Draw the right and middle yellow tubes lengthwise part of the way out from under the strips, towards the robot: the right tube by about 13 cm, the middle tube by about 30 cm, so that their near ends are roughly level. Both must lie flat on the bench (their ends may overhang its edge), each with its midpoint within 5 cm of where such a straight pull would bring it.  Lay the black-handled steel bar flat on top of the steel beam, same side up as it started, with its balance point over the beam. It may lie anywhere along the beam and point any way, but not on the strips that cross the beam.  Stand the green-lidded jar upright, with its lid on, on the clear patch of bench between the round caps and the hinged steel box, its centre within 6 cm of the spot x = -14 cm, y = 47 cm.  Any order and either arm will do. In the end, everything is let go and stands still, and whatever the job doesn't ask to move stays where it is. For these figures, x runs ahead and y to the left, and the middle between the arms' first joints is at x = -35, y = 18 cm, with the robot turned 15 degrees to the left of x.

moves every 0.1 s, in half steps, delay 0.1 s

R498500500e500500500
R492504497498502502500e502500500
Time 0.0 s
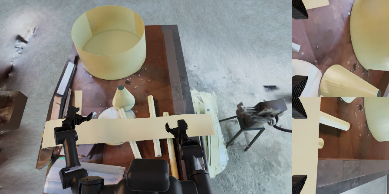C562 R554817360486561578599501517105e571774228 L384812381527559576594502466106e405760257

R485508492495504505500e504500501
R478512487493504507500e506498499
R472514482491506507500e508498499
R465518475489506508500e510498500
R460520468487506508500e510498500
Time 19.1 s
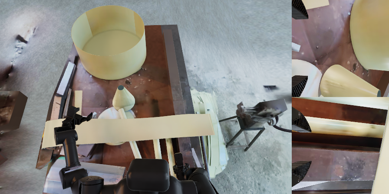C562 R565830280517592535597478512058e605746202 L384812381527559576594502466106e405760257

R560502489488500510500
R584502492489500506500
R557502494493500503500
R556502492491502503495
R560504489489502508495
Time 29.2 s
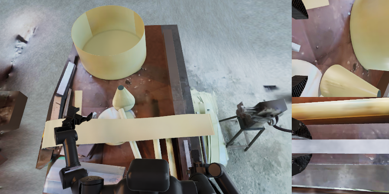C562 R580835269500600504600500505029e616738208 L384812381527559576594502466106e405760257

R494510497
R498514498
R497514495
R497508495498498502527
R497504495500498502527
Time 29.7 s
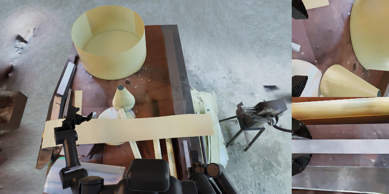C562 R579837269500600504600500505030e615740208 L384812381527559576594502466106e405760257

R499502496500500500523
R501502494498500500509
R497504493
R499504494
R499502496
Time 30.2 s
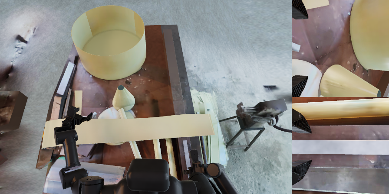C562 R579837270500600504600500505054e615739208 L384812381527559576594502466106e405760257

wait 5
R502478500502502500509
R502456500506502499509
R512432502510500500521
R516420500510500500517
R522430501510502498519
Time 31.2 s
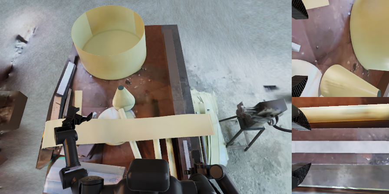C562 R580827269499600508600500505069e616735204 L384812381527559576594502466106e405760257

R520448499508502499512
R512474498504502501507
R506492499
R500498498
hold
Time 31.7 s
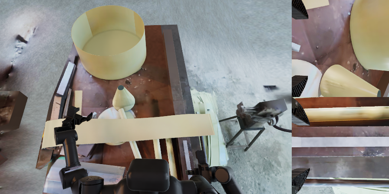C562 R583819269500599512600500504085e615729199 L384812381527559576594502466106e404760257

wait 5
L500500502e500500500
L503496507e495496503
L506492511500500498500e491492505
L508488517501498496500e487486508
L507488519499498496500e484482512
L509488520497498495500e480478515
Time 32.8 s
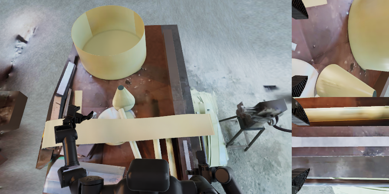C562 R583819269500599512600500504085e615729198 L385810384527558577594499467106e402758258

L507488521497496495500e478474515
L503492519495494495500e476472515
L500498512491494495500e473468516
L493502505488492496500e470464514
L484508498486488498500e468460511
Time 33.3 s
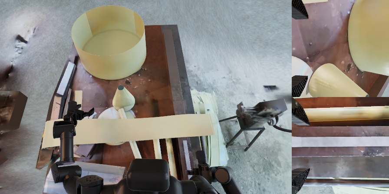C562 R583819269500599512600500504085e615729198 L387808388527560575596492472106e397751262

L478516487482488497500e468458509
L467522477480486497500e468456509
L455524465478482499500e467454505
L443528451474478500500e467452501
L432530439472476500500e468452499
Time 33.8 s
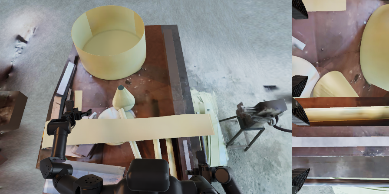C562 R583819269500599512600500504085e615729198 L378814381518573566598484491106e388739263

L424530426472474500500e469452493
L416528413471472502500e469452489
L412526400469472503500e472452486
L411522392469470501500e474454484
L412514386469468501500e475456480
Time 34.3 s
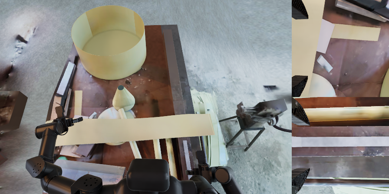C562 R583819269500599512600500504085e615729198 L359821359504588548597485521106e380727260

L413510378469468501500e477458478
L419504377472468500500e480460475
L426500376474468500500e480462473
L433494379476468498500e482466471
L443492382478470499500e486470472
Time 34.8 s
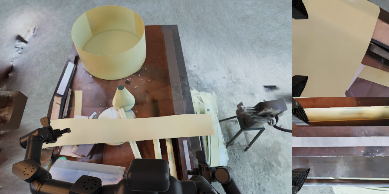C562 R583819269500599512600500504085e615729198 L342822331495596526587491548106e375718255

L451490392480474499500e488474472
L462488401482476497500e489478476
L470488415484478496500e493480479
L475490425488482496500e495484481
L481490440490486499500e494486483
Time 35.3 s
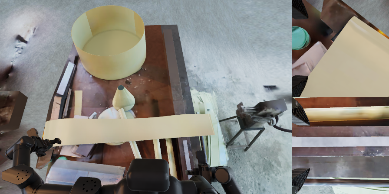C562 R583819269500599512600500504085e615729198 L332820306495599510574498567106e372712249

L486492456492490499500e496490487
L493496477496494499500e499496494
L494498489e499498496
L497498495
hold
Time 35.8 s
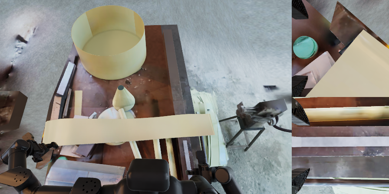C562 R583819269500599512600500504085e615729198 L330818298495600505570500571106e372711247

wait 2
L510516489496508497500
L521530483495516495500
L534548475491524493494
L539556471489530492494
L532544476491522495495
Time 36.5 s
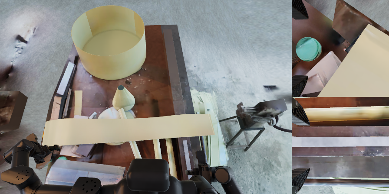C562 R583819269500599512600500504085e615729198 L334824295498600501579501562104e372713248

L523538483491518495494
L515538484493518495500
L518536489493516495500
L510530487494512497500
L507522491496510497500
